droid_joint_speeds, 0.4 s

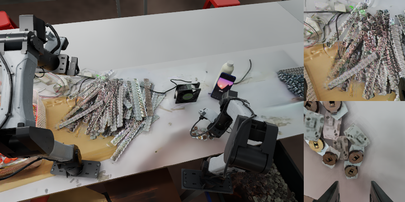R joints -12 81 44 -52 -1 -62, 211 -321 47, 2 2 -100, 76 -65 0, 34. L joints 12 77 99 -83 6 11, 280 321 323, 49 0 -87, 0 -100 0, 98. Camera -192 -39 842, 57 3 -82, 8 -100 3

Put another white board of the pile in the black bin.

[0.01, 0.01, 0.01, -0.01, 0.02, 0.00, 0.67, 0.00, 0.00, 0.00, 0.00, 0.00, 0.00, 0.00]
